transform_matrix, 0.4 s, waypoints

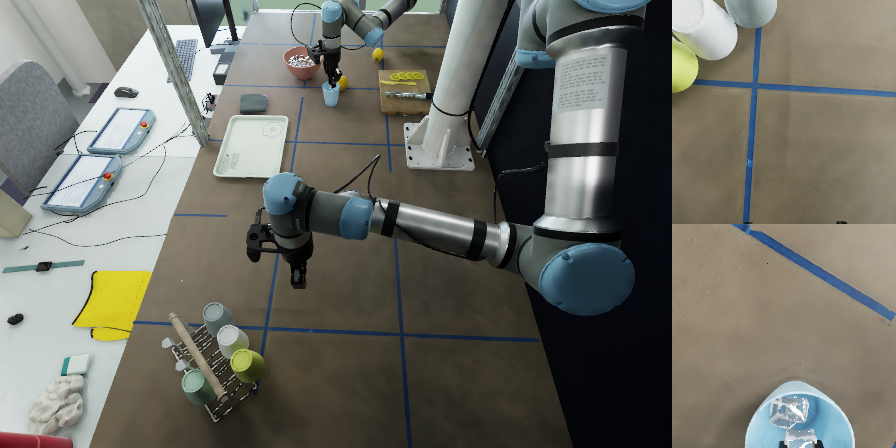R 446 -282 99, 0 0 -100, 51 -86 0, 21. L 480 733 240, -1 0 -100, 5 -100 0, 56. Camera 380 1114 1011, 2 -57 -82, -100 -3 -1
right matrix: 0.861 0.509 0.004 0.446 0.509 -0.861 0.002 -0.282 0.004 0.001 -1.000 0.099; gripper: 0.021
left matrix: 0.999 0.045 -0.012 0.480 0.045 -0.999 0.001 0.733 -0.012 -0.002 -1.000 0.240; gripper: 0.056

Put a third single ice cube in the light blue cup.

right matrix: 0.861 0.508 0.002 0.445 0.508 -0.861 0.001 -0.283 0.002 0.001 -1.000 0.077; gripper: 0.033
left matrix: 1.000 0.027 -0.004 0.502 0.027 -1.000 0.001 0.584 -0.004 -0.001 -1.000 0.189
